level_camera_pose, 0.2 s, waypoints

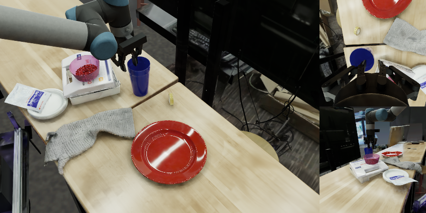R -114 764 900, 8 100 6, -80 10 -59, 40. Camera 924, 0 74 67, 100 0 0
R471691475508600506420510441040

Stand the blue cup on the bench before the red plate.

R472694474507600506420509441040
